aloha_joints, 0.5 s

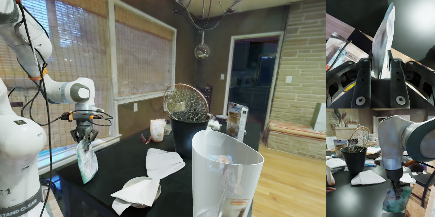R joints 18 -18 21 -157 5 129 -9, 261 196 175, -15 -14 -98, 69 -72 0, 27. Camera 9 -604 547, 70 68 -21, 70 -71 2
[0.311, -0.314, 0.363, -2.745, 0.094, 2.248, -0.162, 0.30]

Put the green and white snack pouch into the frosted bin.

[0.277, -0.480, 0.253, -2.712, 0.056, 2.054, -0.282, 0.29]
